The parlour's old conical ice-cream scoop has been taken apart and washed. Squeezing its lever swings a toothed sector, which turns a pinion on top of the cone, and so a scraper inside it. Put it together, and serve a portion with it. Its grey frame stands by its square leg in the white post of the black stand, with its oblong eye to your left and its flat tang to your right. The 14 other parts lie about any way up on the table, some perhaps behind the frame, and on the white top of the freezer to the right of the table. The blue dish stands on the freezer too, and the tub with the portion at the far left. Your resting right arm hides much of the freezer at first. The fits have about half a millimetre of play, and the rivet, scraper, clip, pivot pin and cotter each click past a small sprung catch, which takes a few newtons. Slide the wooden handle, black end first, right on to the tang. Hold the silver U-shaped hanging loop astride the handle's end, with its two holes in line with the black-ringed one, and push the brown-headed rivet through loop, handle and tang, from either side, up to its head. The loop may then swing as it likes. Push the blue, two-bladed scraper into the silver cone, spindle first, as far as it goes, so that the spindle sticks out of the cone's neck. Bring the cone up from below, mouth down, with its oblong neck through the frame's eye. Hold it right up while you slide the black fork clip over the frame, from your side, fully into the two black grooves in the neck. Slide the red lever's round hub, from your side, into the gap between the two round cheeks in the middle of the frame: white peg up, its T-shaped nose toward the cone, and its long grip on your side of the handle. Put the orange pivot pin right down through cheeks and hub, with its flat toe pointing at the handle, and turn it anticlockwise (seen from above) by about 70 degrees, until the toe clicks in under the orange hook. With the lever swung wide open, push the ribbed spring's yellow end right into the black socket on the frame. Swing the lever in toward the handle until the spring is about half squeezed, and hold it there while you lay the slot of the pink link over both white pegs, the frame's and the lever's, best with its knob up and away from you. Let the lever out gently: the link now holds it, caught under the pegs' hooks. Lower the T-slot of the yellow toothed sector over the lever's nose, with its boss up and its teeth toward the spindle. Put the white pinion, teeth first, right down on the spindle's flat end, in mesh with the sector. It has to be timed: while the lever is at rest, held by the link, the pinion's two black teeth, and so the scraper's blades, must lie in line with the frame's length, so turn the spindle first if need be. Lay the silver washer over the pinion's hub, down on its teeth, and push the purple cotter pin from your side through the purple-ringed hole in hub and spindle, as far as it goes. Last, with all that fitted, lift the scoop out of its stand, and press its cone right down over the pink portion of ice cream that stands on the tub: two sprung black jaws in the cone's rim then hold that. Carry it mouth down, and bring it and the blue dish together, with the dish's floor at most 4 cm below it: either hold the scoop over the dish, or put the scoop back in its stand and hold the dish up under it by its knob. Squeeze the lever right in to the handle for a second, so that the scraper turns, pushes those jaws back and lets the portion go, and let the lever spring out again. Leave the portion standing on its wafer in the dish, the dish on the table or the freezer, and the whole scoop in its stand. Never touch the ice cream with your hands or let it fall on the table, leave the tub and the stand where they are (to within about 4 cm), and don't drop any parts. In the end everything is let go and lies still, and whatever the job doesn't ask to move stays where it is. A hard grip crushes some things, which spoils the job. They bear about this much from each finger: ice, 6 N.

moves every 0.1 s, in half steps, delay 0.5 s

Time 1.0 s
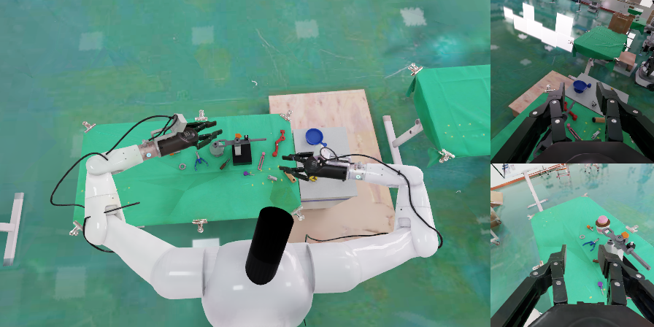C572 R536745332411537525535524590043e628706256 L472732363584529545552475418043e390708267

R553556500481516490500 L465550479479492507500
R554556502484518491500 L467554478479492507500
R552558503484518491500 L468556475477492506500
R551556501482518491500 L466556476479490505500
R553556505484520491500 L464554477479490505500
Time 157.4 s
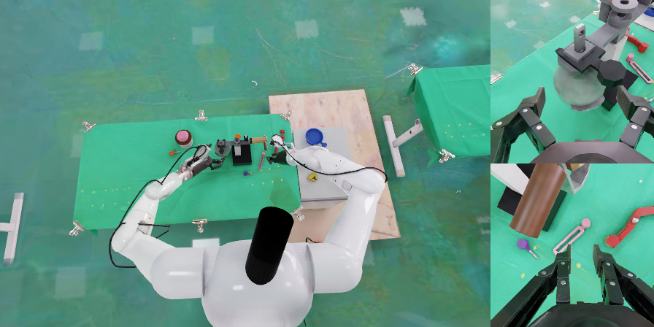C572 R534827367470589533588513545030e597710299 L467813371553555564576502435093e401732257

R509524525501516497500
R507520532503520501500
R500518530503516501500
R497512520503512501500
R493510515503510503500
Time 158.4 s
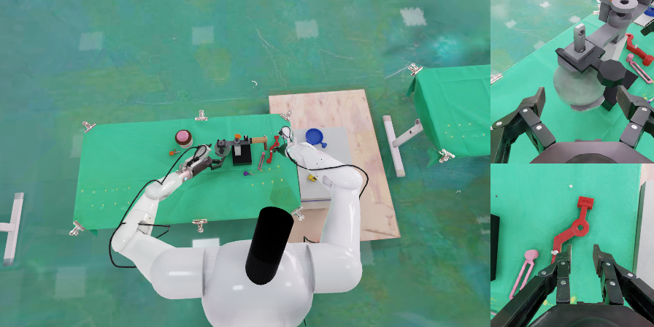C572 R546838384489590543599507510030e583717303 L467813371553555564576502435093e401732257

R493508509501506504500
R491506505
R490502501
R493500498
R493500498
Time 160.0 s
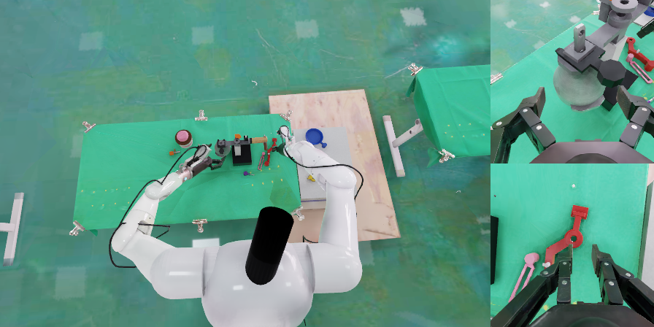C572 R545839382488592538598504520026e580717304 L467813371553555564576502435093e401732257

R503490471495466493500
R503492473497466492500
R500492477498466494500
R500492475498464494500
R500494477500466494500
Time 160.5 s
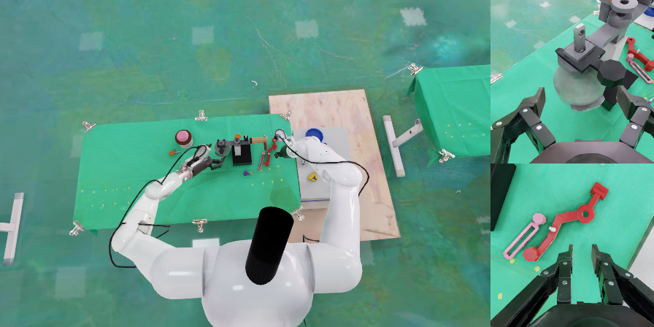C572 R546836374486595528586498550025e583712305 L467813371553555564576502435093e401732257

R497492480501464496500
R499496479500464494500
R500496483502466493500
R495496485504464494500
R497498484502464495500
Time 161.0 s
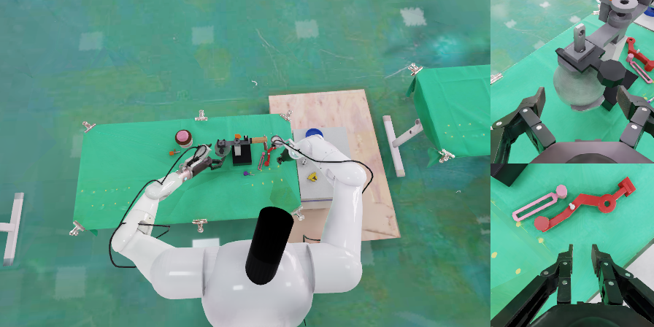C572 R545835367483596521565494576025e585710305 L467813371553555564576502435093e401732257

R500500487504464492500
R498500488504464494500
R494500489504462494500
R497500491504466494500
R494502489506464494500
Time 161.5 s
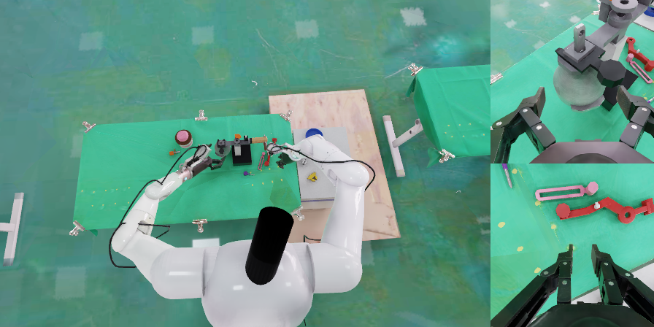C572 R544834362482597517534490593025e587709305 L467813371553555564576502435093e401732257

R493502492506464494500
R497502497506464492500
R495502498506464492500
R493502498508464493500e497508497
R495504498508464493500e501510496
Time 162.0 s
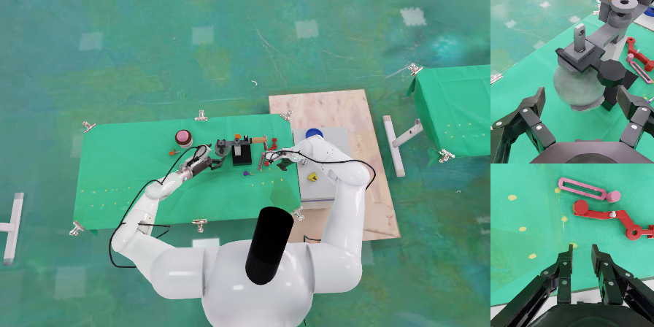C572 R542834360481597516501484599025e587709305 L467813371553555564576502435093e401732257

R494504496506464494500
R493504498508464493500
R490504501508464493500
R492506501507464491500
R492504503507466491500
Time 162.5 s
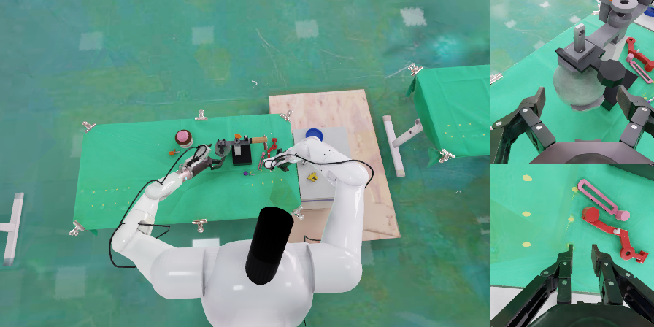C572 R541835359483597516466478592025e586709306 L467813371553555564576502435093e401732257

R491504505509464490500
R492504507510464492500
R492504507510464492500
R494504506509464490500
R493506505509464490500
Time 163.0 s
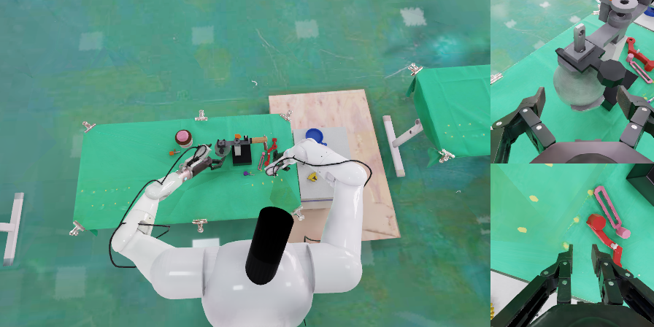C572 R539836359484597518437476574025e585710306 L467813371553555564576502435093e401732257

R492504507509464490500
R494504508509466490500
R492504507509466490500
R493504509509464488500
R493504509509464488500
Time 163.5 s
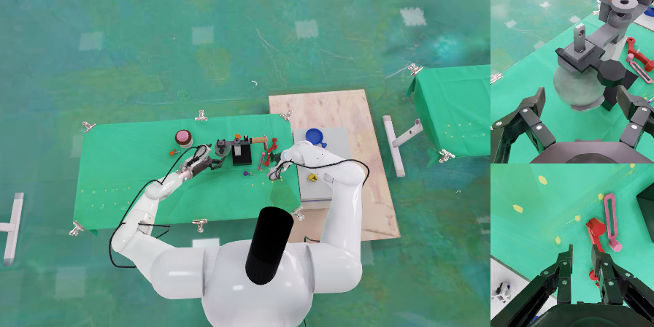C572 R538837361485597521415477547025e584710306 L467813371553555564576502435093e401732257

R491504512509466490500e495510498
R494504513511466490500e497512497
R494506508509466488500
R491508518513474489500
R490508525514488493500
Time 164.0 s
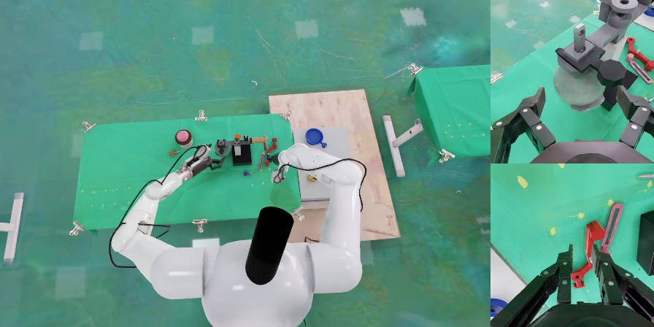C572 R536838363487596525403483515025e582711306 L467813371553555564576502435093e401732257

R488508519513490495500
R493508515509496497500
R496508512508500497500
R495508510508500499500
R495508510508500499500
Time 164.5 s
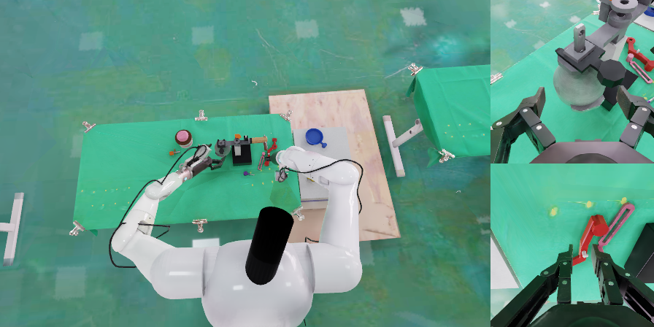C572 R535839369489594533401492491025e580713306 L467813371553555564576502435093e401732257

R497508510506500498500
R496508512508500497500
R496504508e499520490
R497504499e502512493
hold
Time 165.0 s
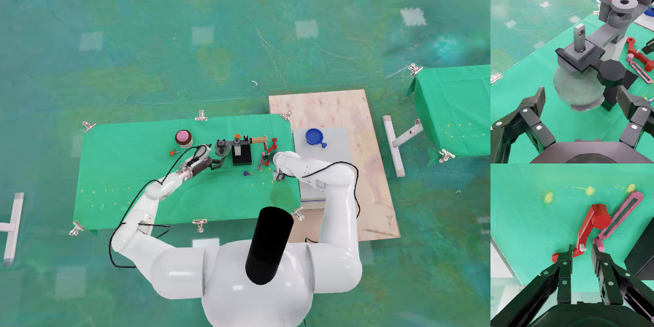C572 R534840373491591540401494490025e579716305 L467813371553555564576502435093e401732257

hold
hold
R501510504
R501520508
R496522506
